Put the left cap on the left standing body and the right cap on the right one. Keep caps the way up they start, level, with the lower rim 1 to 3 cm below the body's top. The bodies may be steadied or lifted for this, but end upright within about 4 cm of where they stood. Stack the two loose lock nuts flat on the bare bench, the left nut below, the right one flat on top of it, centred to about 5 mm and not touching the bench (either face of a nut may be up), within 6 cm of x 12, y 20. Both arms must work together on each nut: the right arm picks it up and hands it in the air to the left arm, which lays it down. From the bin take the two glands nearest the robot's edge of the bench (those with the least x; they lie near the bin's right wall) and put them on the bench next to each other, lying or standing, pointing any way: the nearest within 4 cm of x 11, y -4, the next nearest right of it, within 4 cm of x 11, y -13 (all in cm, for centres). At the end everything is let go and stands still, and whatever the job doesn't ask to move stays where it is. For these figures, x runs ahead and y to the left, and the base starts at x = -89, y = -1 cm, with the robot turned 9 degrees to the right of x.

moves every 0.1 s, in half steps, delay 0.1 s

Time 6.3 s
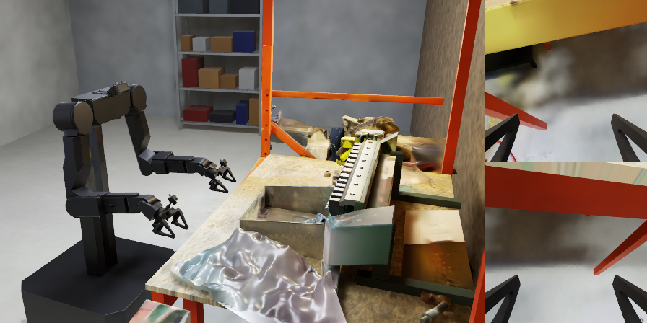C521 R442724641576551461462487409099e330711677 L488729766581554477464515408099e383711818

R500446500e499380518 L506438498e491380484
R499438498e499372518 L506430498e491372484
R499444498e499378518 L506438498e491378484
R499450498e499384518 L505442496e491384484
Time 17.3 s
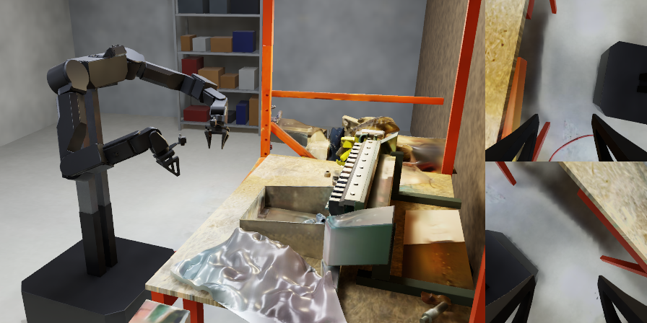C521 R435672669542590509546487412066e343655647 L470673745492588454402500518056e445610834

R497464525495474519493e550384405
R493472505487476516495
R493478509493480514500
R496490512499490509500e523444471
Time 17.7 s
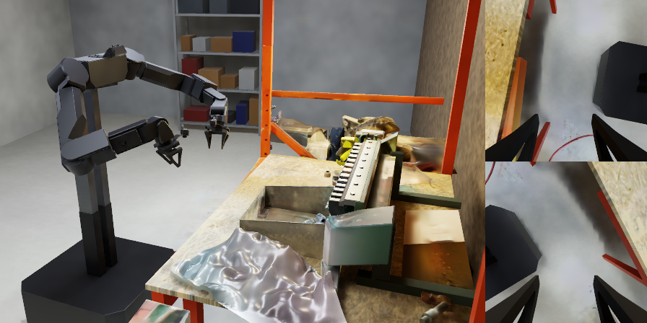C521 R434666675528595514563493422057e352638633 L470673745492588454402500518056e445610834

R498490501496494506495
R494488496497492508495
R499486507499490507500e521454483
R501488504497492508500e524446480
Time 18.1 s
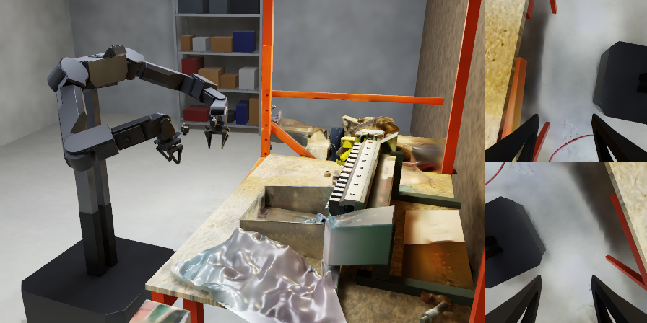C521 R433664678521596516569497427053e356631630 L470673745492588454402500518056e445610834

R500486494494492507500
R497488497499494507500
R497494499500496506500e514458486
R503494497e512462487
